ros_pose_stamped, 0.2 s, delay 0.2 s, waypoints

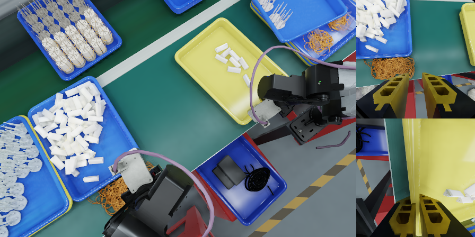R 140 -281 23, 21 1 -98, 97 12 21, 4. L 158 144 158, 44 -15 -88, -7 -99 14, 25. Camera 124 85 744, 18 -14 -97, -58 -81 1
right_pose: {position: {x: 0.1404, y: -0.2814, z: 0.0227}, orientation: {x: 0.660, y: 0.743, z: 0.076, w: 0.076}}
right_gripper: {position: 0.0036}
left_pose: {position: {x: 0.1583, y: 0.1442, z: 0.1579}, orientation: {x: 0.970, y: -0.018, z: 0.229, w: 0.075}}
left_gripper: {position: 0.0246}

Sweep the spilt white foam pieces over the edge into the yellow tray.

right_pose: {position: {x: 0.1414, y: -0.2881, z: 0.0177}, orientation: {x: 0.664, y: 0.739, z: 0.065, w: 0.092}}
right_gripper: {position: 0.0000}
left_pose: {position: {x: 0.1583, y: 0.1441, z: 0.1580}, orientation: {x: 0.969, y: -0.020, z: 0.234, w: 0.074}}
left_gripper: {position: 0.0237}
